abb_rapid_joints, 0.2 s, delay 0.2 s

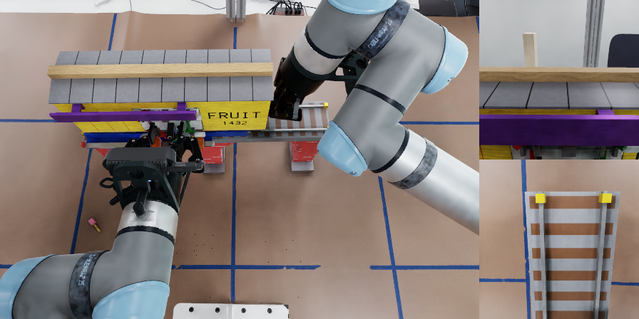R joints 46 -48 100 -93 127 -209, 508 -98 239, -1 26 -97, -100 -2 0, 21. L joints -8 -119 -123 -81 -27 -82, 430 106 307, 93 1 -37, 1 -100 0, 49. Camera 188 -17 806, 35 -1 -94, -1 -100 1
T_ROB_R: MoveAbsJ [45.5,-48.4,100.1,-93.0,127.4,-209.1], vmax, fine, tool0;
T_ROB_R: g_MoveTo 21.3;
T_ROB_L: MoveAbsJ [-7.8,-118.7,-122.7,-81.3,-27.1,-82.3], vmax, fine, tool0;
T_ROB_L: g_MoveTo 48.9;

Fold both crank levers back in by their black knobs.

T_ROB_R: MoveAbsJ [45.5,-48.4,100.1,-93.0,127.5,-209.1], vmax, fine, tool0;
T_ROB_R: g_MoveTo 0.0;
T_ROB_L: MoveAbsJ [-7.9,-118.7,-122.7,-81.5,-27.2,-82.2], vmax, fine, tool0;
T_ROB_L: g_MoveTo 42.0;
